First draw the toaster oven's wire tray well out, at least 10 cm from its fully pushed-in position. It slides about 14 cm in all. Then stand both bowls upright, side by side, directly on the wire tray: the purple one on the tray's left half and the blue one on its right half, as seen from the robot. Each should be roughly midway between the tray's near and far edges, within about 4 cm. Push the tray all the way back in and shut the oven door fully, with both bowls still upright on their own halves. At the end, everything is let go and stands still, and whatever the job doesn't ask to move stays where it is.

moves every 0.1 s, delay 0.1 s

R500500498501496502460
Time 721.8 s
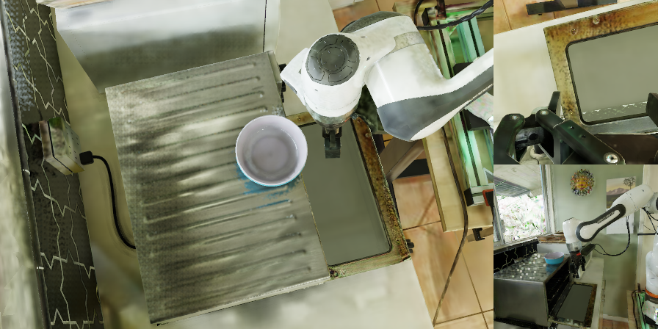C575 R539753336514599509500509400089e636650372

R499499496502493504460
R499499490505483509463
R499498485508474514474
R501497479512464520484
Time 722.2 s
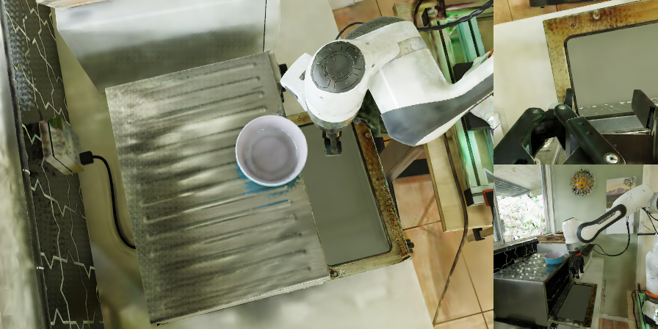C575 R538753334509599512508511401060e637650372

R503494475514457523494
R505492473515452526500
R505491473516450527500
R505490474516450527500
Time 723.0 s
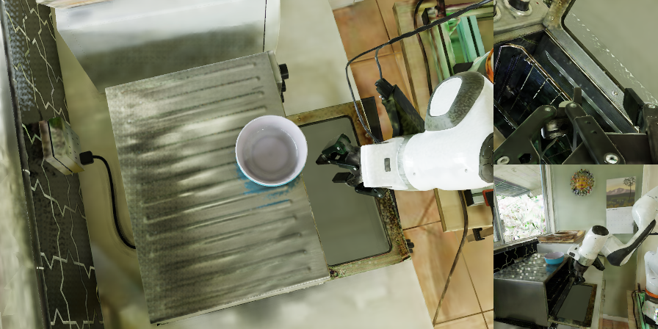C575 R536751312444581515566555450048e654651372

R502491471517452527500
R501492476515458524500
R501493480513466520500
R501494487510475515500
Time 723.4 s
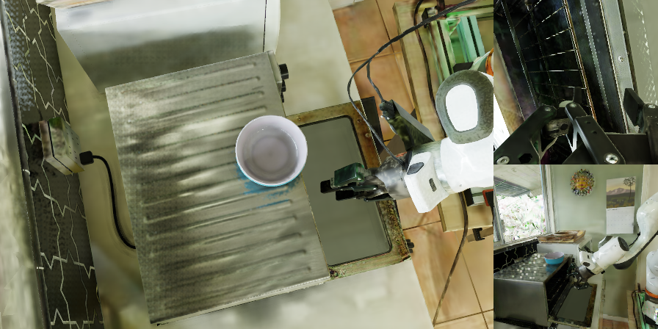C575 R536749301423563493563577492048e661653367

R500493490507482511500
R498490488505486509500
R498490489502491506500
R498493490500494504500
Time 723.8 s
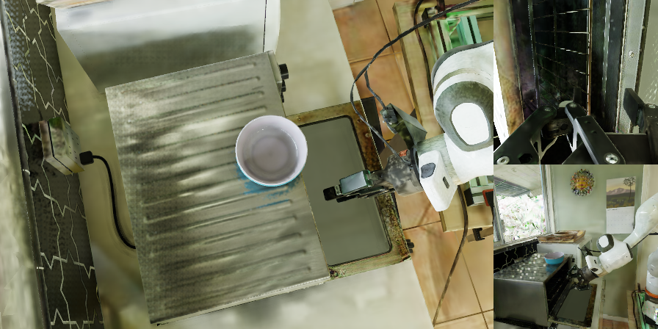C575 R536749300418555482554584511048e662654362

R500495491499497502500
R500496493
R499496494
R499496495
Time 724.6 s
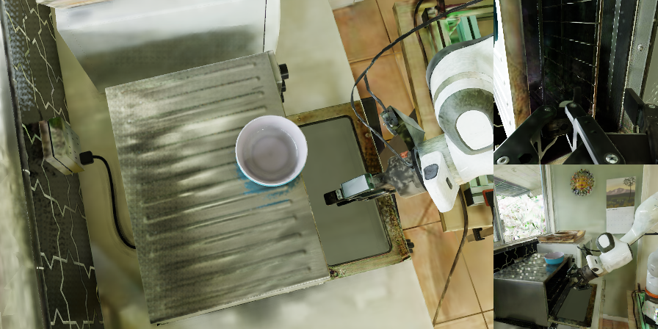C575 R536747297418553479551585513048e662654363

hold
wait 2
R496502499
R491504497
R481510494
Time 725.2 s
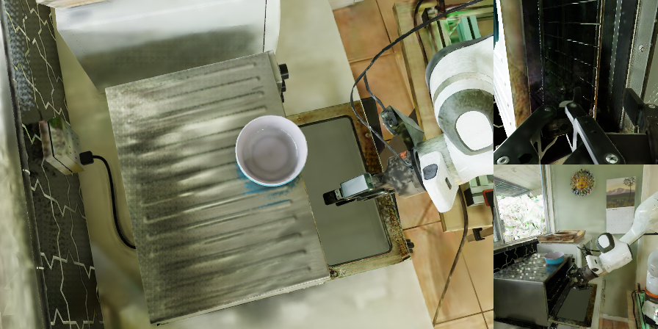C575 R535747297417552479551585513048e660653363

R473515492
R469520490
R468523489500499497500
R472521490500499497500
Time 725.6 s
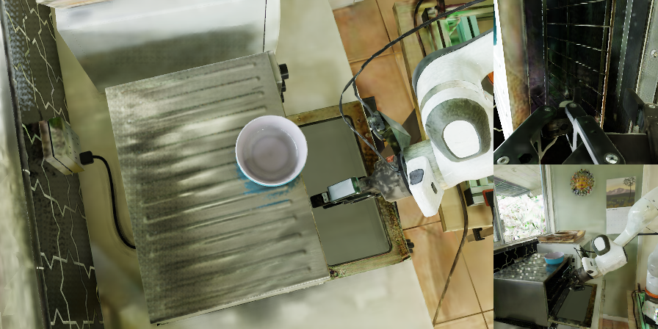C575 R529750296416551480549586513048e652652363

R477519492499500497500
R484513496500500497460
R490508499500500498460
R495504502501500499460
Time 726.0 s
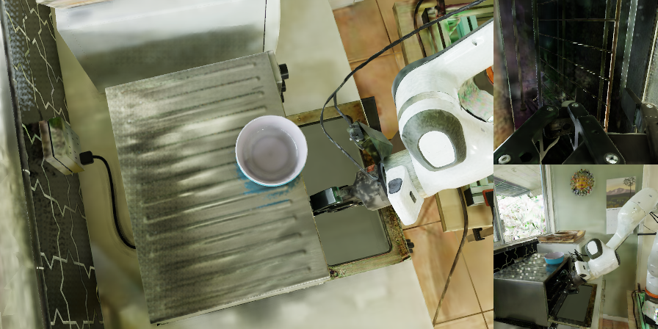C575 R523754293417552479551585512040e640651364

R497501503501500499465
R498500505501500500475
R498500505501500500485
R498500505501500500486
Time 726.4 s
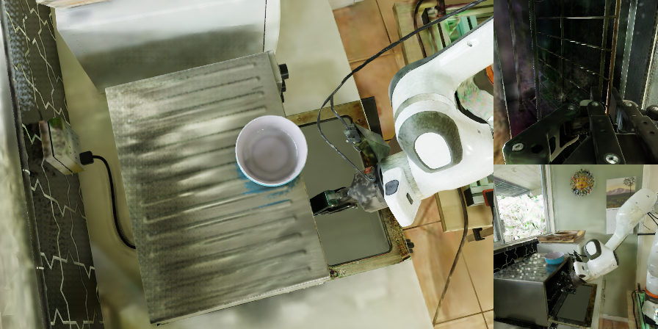C575 R522755293418552479551585512014e638651364

R498500505501500499486
R498500505
R499500505
R499500505
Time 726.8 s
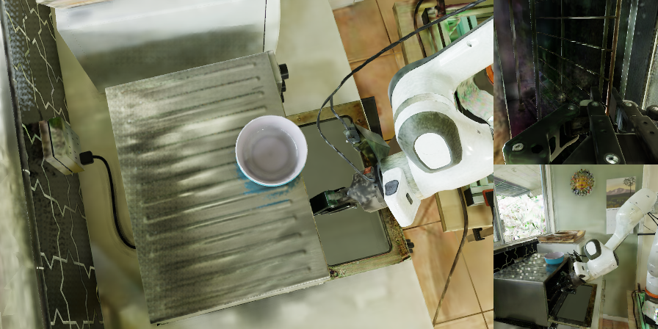C575 R522755293418552478551585512014e638651364

R499500505
R499500505
R499500505
R499500505
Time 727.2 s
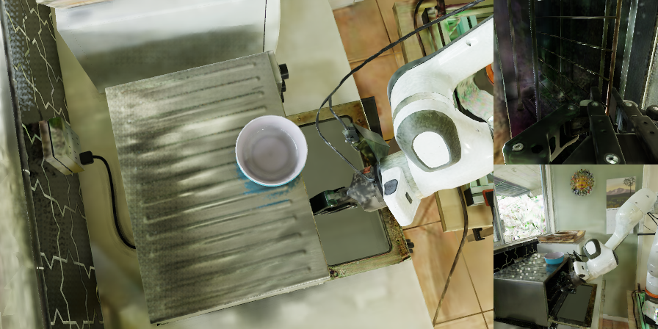C575 R522755293418553478552585513014e638651364

R499500505
R499500505
R499500505
R499500505
R499500505
R499500505
R499500505
R499500505
R499500505
R499500505
R504500504
R509500503
R523500506
R536500509
R553500513
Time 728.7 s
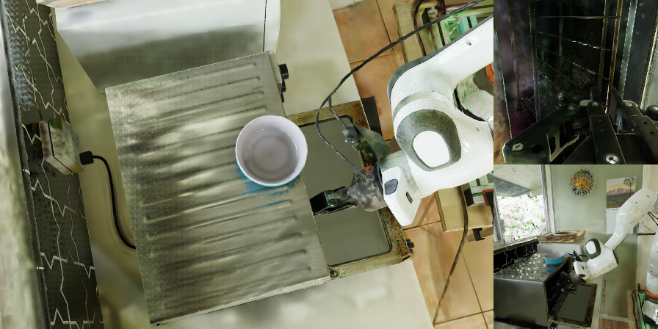C575 R523755293419554478552584513014e640651364

R565500516
R570499518
R570499518
R559499515
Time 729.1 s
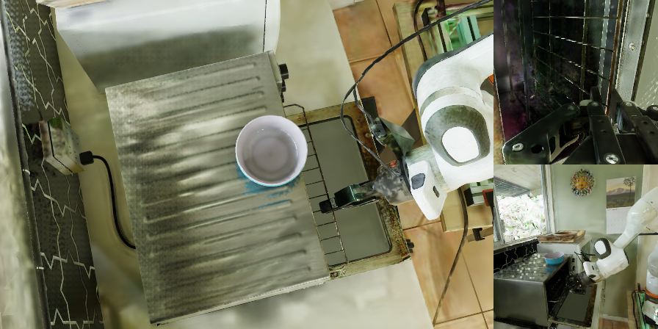C575 R536755296419555479553584514014e653652363

R547499512
R532499508
R521499505
R513499503
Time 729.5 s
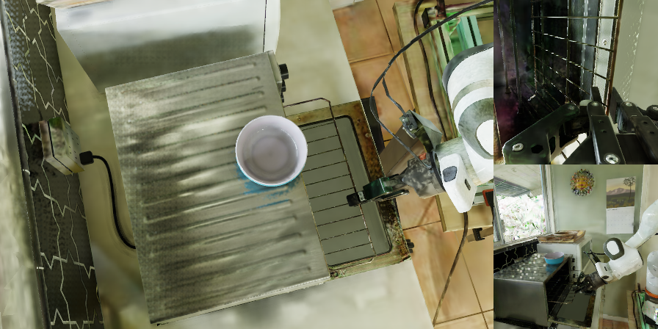C575 R547755299419554479552584515014e668655364

R509499502
R508499502
R508499502
R507499502
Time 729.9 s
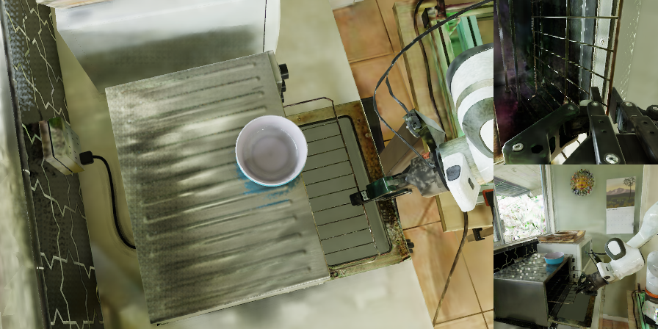C575 R548755299419554479552584515014e670656364

R506499501
R503499501
hold
hold
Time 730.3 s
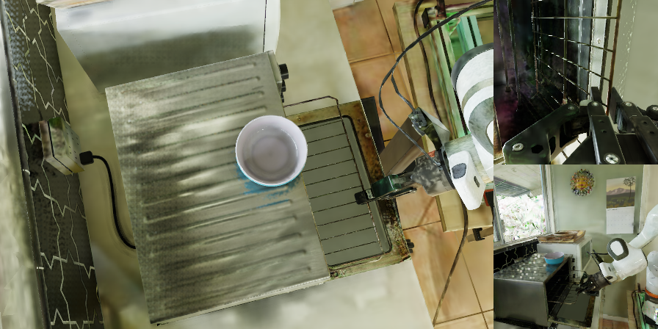C575 R550755300418554479552584513014e672657365

R497499499
R497499499
R497499499
R497499499
R497499499
R497499499
R497499499
R497499499500501501521
R497499499500500501521
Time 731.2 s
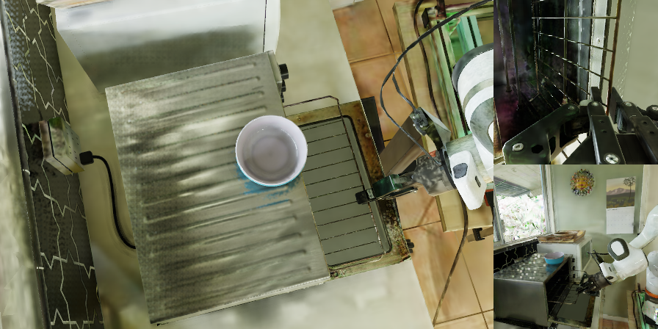C575 R551755300418553479552585513014e672657366

R497499499500500501521
R502502496500499499512
R505505494500498498500
R506505493500497498500
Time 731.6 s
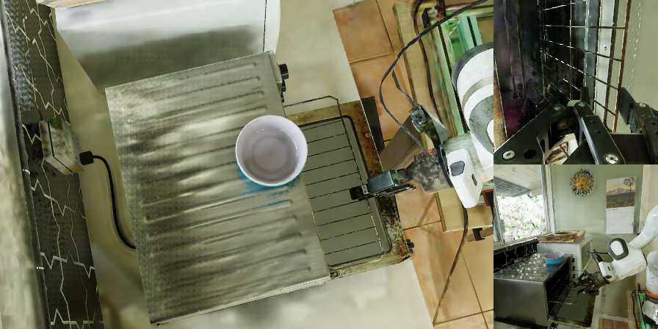C575 R548754301416551481550586511035e672657366

R506505493500497498500
R506504493500497498500
R505503494
R503501495
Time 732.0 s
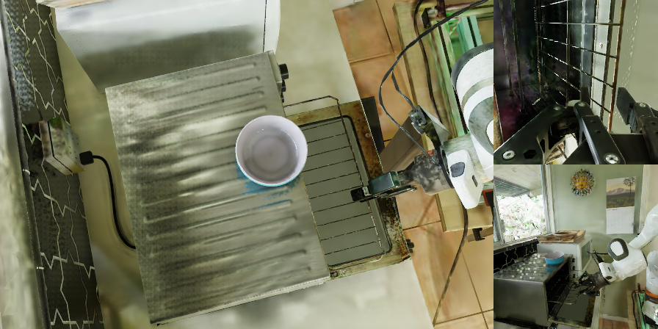C575 R549755301417553480551585512035e672656366

R501499497
R500499498
R505495501
R511492503
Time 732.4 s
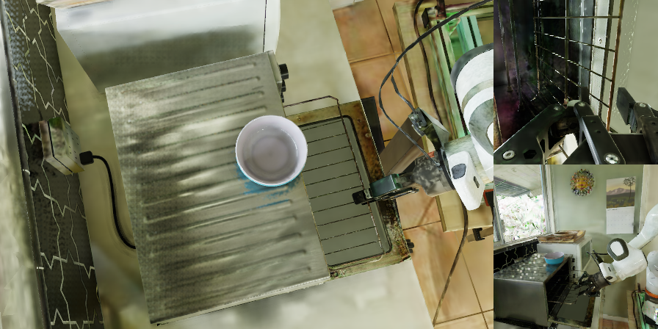C575 R550755299418553478552585513035e672656366

R517482507501501499500
R522471512
R511458520504502497493
R499449527505502494493e504501595
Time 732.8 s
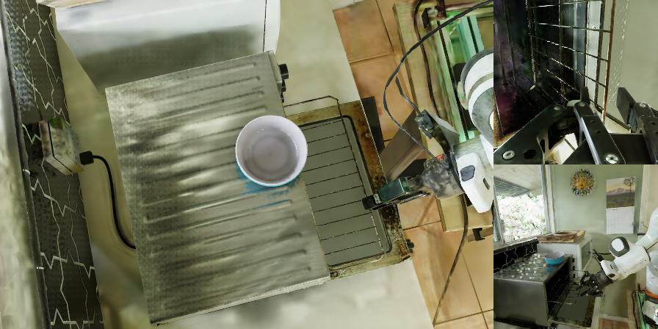C575 R554752297421557477556582512035e677658368

R488437532507501485493e469493624
R479434536509500475500e444490627
R469438538512499464500e425488606
R461440537514497457500e416487574
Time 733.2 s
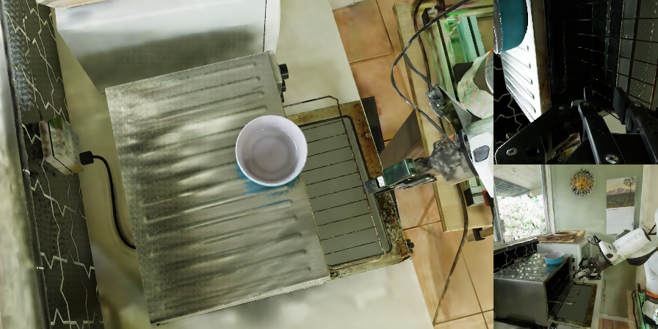C575 R550731301421558480557581510028e677659388

R451445534514495453500e410482535
R444451529514493452500e407477497
R443465519512493457500e413475468
R445479510510493465500
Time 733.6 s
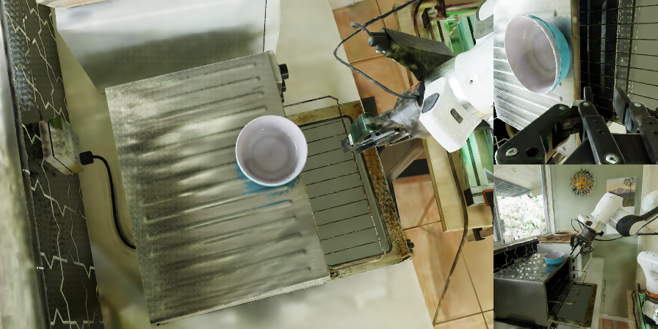C575 R537711314447584487582555515028e659656404

R458494499509494475500
R471503495507495481500
R486507493505495487500
R497507495503496490500
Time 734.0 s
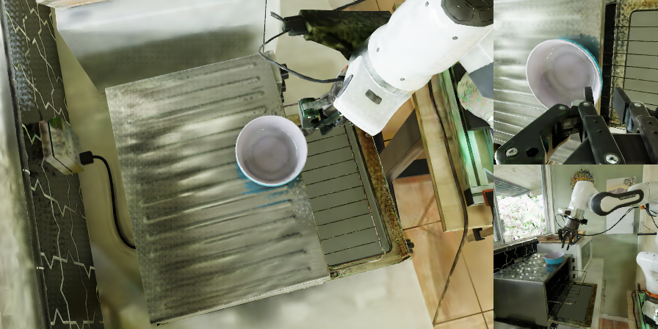C575 R523705317466594492592535519028e643651393

R504506497502496492500
R507506499501496493500
R508506500500496493500
R508508500500496494500
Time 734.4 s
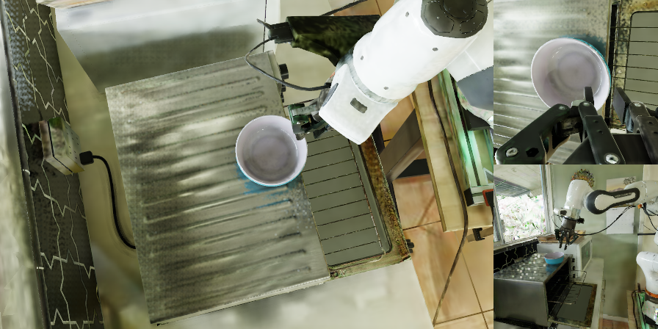C575 R521705316468595494593532520028e640651389

R506507500500496495500
R503505500500497497500
R502503499
hold
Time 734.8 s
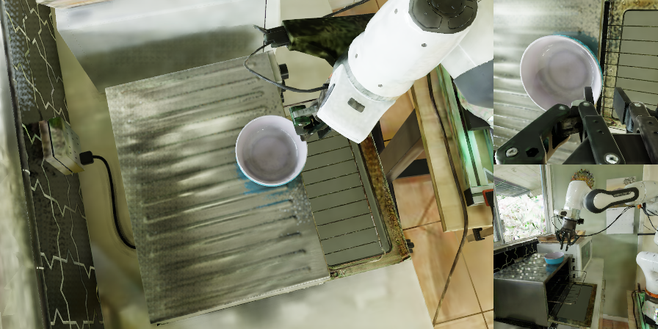C575 R523707316473596493593528523028e639651390

hold
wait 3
R499505501
R498510501
R497517501
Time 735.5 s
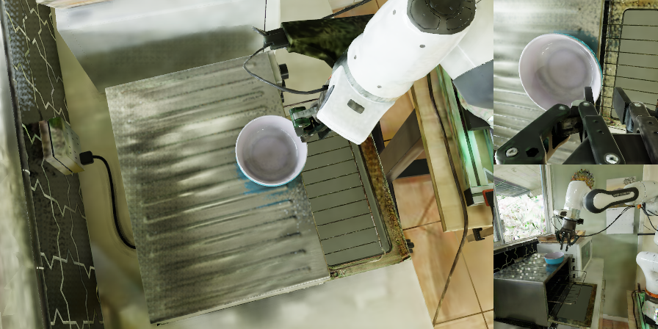C575 R523707316473596493593527524028e639651389

R495523500
R494524499
R494522498
R496516498
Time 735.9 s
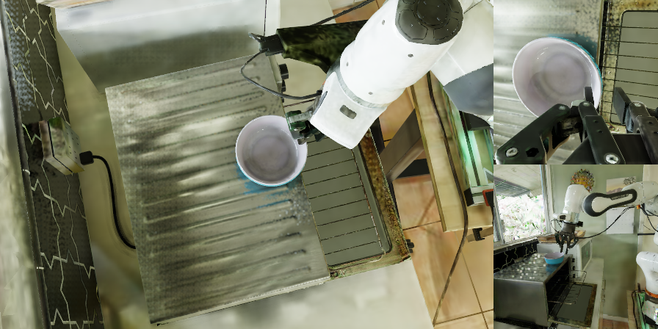C575 R522712316475597494594526523028e638651388

R497510499
R498505499
R499503499
R499503499
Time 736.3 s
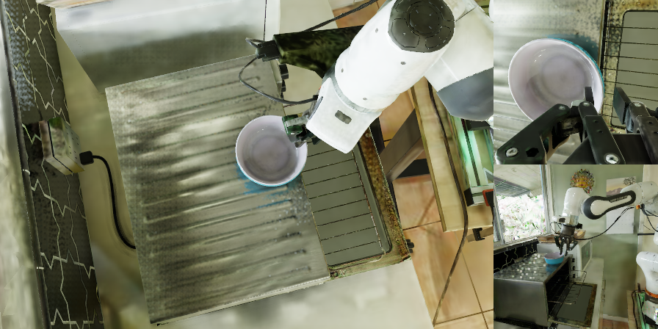C575 R522714316475597495594526523028e637651388

R499503499
R500503500
R501502501
R502501502
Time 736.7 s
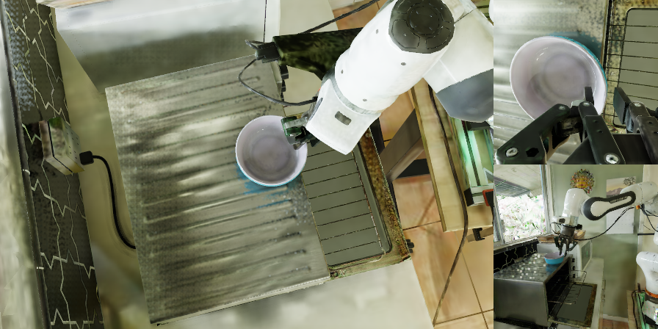C575 R521715315474596493593527524028e638651388

R502499503
R501499503
R500499502
R500499502
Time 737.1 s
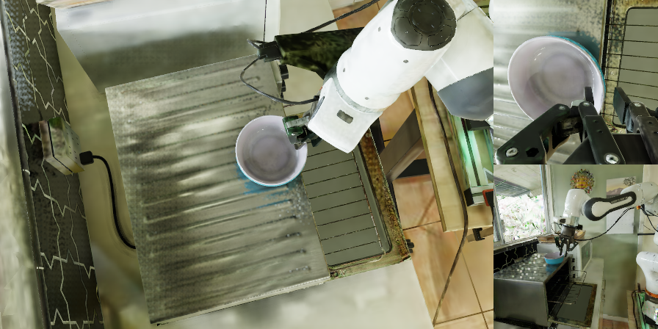C575 R522715315473596492593528523028e638651389

hold
hold
R499500500501500500472
R499500500501500500472
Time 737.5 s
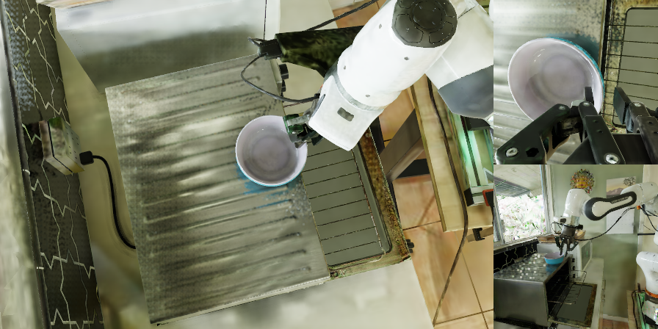C575 R522715316473596492593528523026e638651389

R499500500501500500476
R499500500501500500485
R499500500501500500495
hold
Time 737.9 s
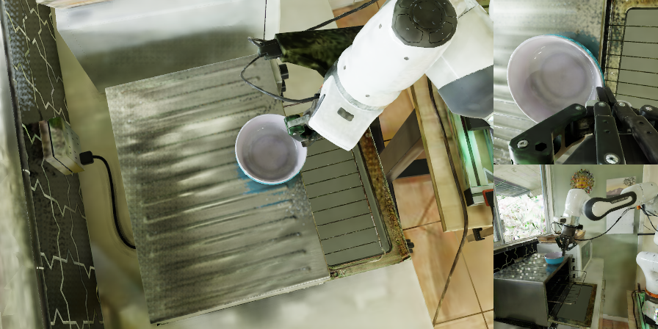C575 R522715316473596492593528523004e638651389

hold
hold
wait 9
R501494500
R502489500
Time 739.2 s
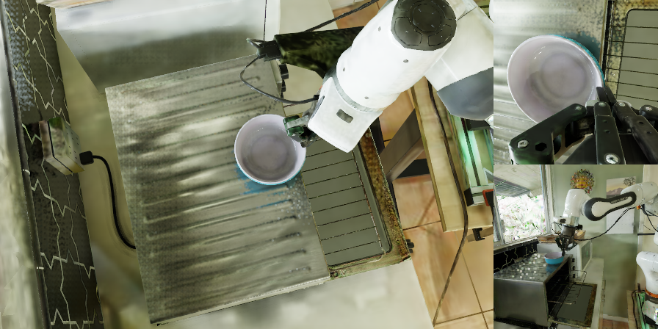C575 R521715316473596493593528524004e638651388

R504477501
R506468501
R506468501
R506472501
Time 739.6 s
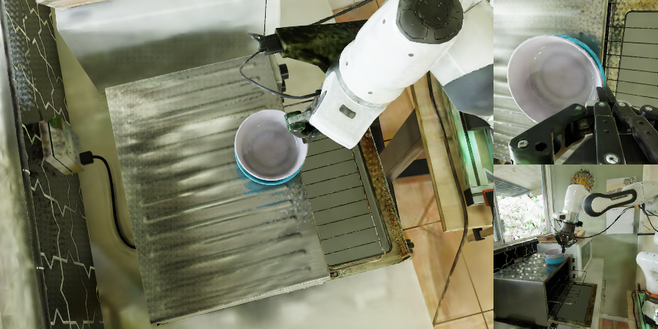C575 R522709316473596494593527524004e638651388

R506482501
R505491500
R505497500
R505499500
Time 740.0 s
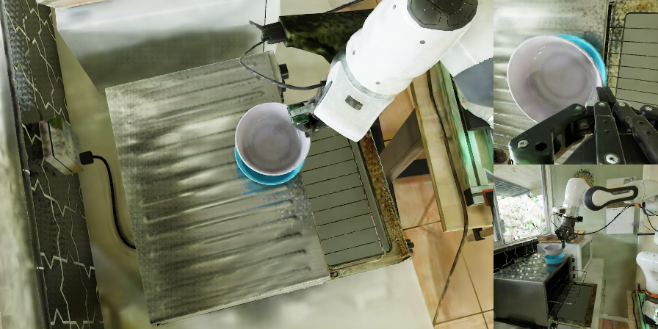C575 R522704316473596494593528523004e639651388

R505500500
R505499499
R504499499
R504499499
R504500499
R503501499
R503502499
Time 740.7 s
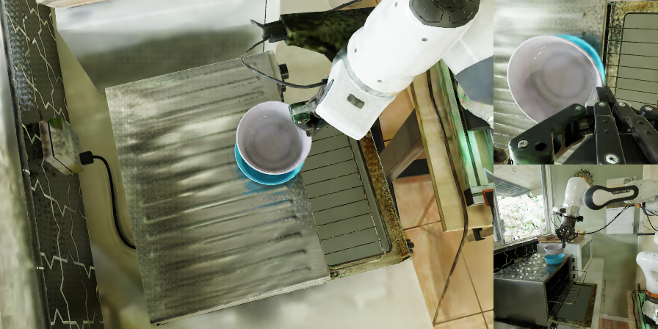C575 R522703316473596494593528523004e639651389

R503502498
R502502498
R502502498
hold
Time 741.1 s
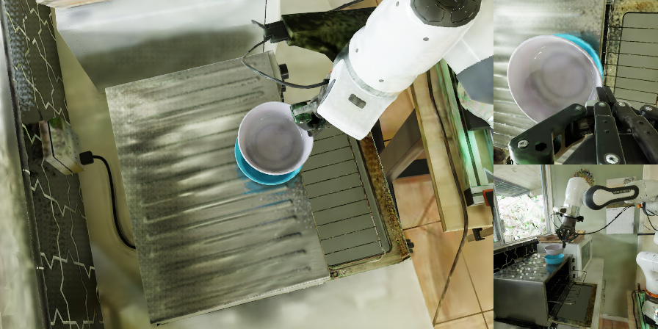C575 R523703316473596494593528524004e639651389

hold
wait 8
R506500497
R514499494
R534499487
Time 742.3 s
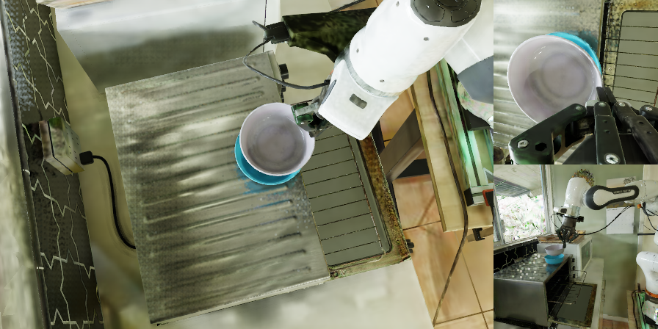C575 R524704316474596493593527524004e640651390

R552498482500501499496
R573500476
R587502474
R582517476502502499496
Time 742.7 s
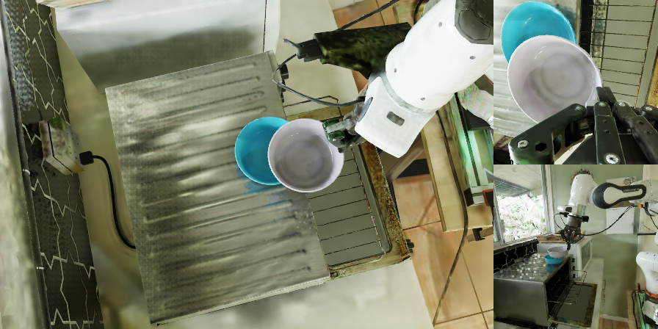C575 R538704308475596491593526525004e643651394

R572532480502503499496
R549556485503503500496
R529574486502503500496
R509581487501503501496
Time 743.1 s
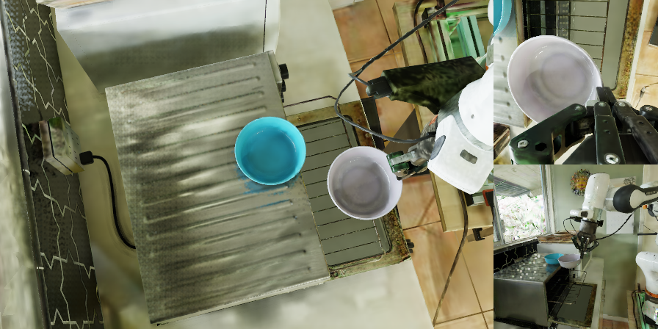C575 R559713300477597492594524526004e649653399

R497582487501503501496
R477565487502503502496
R459548486502502503496
R445528487502502503496
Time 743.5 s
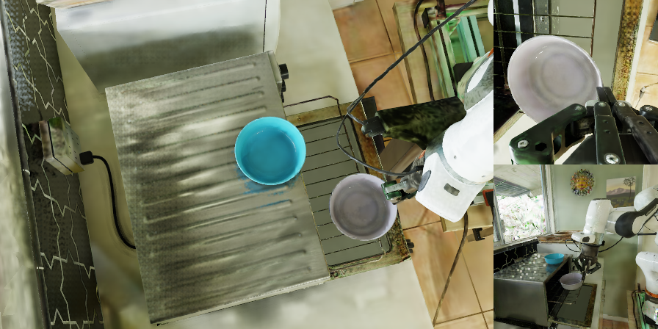C575 R561736295478597491594523525004e647652395

R438515488503502503496
R446508491503501502496
R456505493504500502496
R469508494503500502496
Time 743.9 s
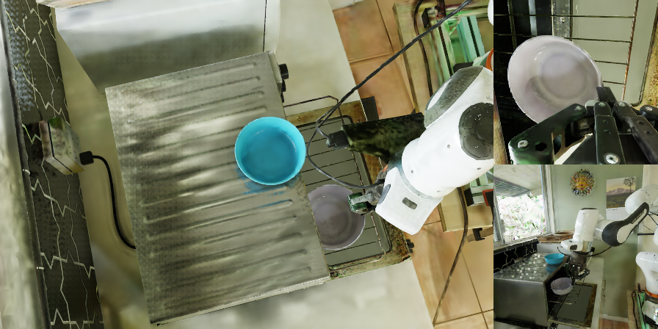C575 R548742292477597491594524523004e640650386

R478510496503500501496
R484508498
R487505500
R488501500
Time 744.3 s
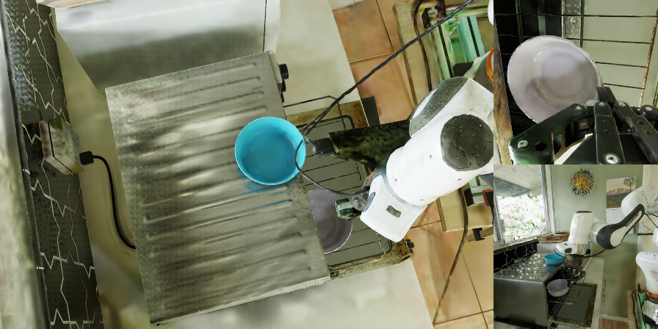C575 R544745291477597492594524523004e637650382

R489501501
R490501501
R490501501
R491501501
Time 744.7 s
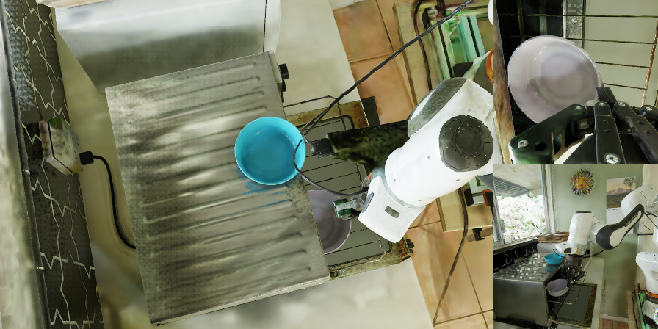C575 R543745291477597492594525523004e636650381

R494501500
R497501500
hold
R502500501
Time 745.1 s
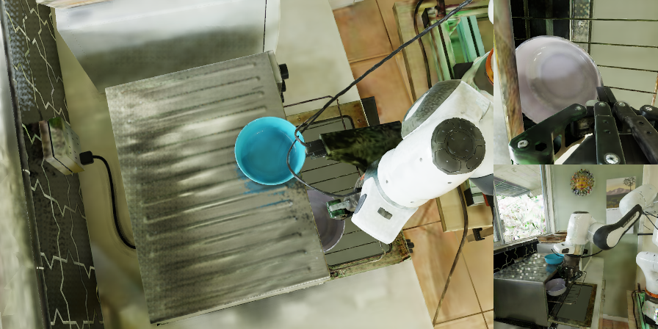C575 R541745291476597493594525523004e635650379

R503500501
R503500502
R502500502
R502500502
R502500502
R502500502
R502500502
R502500502500500500523
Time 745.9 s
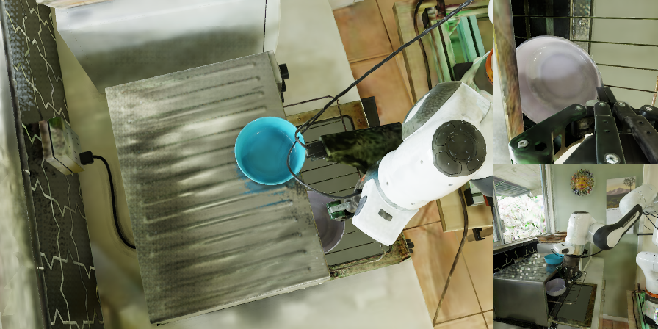C575 R541745290476597494594525524004e635650379

R502500502500500500523
R501500502500500500521
R500499500499500501511
hold
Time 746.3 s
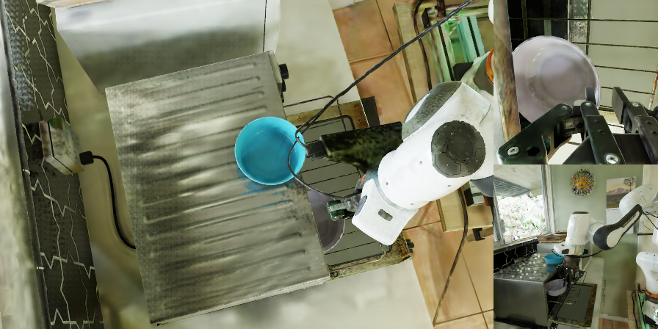C575 R541745291477597495594524524026e635650379

hold
hold
hold
hold
hold
